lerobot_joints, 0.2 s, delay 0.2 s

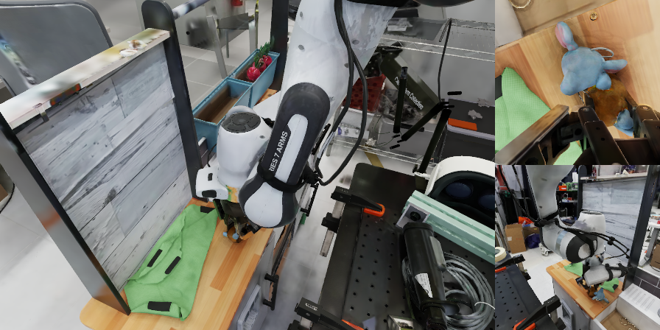R joints -8 58 2 -110 -13 172 -67, 570 -35 18, 6 0 -100, -95 30 -6, 32. Camera 334 379 679, 33 -67 -67, -90 -44 0
{"j1.pos": -8.0, "j2.pos": 58.2, "j3.pos": 2.4, "j4.pos": -110.1, "j5.pos": -12.5, "j6.pos": 172.3, "j7.pos": -67.0, "grip.pos": 35}

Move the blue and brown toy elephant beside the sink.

{"j1.pos": -7.3, "j2.pos": 58.4, "j3.pos": 2.0, "j4.pos": -109.8, "j5.pos": -12.5, "j6.pos": 172.3, "j7.pos": -66.7, "grip.pos": 0}
